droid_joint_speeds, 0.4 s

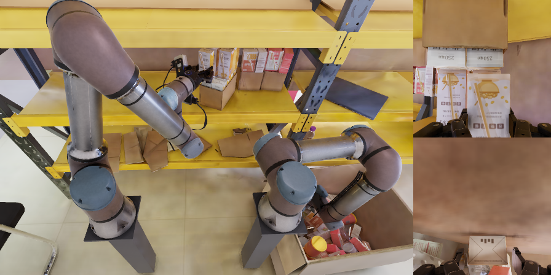R joints 12 6 93 -62 70 -91, 318 -738 -603, 48 -66 -58, 15 -59 79, 65. L joints 29 -73 135 -236 -56 -2, 506 -40 202, 88 -46 -7, 47 89 0, 51. Camera -334 -3 660, 68 -4 -73, -4 -100 2

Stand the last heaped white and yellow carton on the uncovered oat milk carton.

[0.00, 0.02, -0.05, 0.02, 0.00, 0.01, 0.66, 0.06, 0.10, -0.11, 0.01, -0.06, 0.01, 0.66]
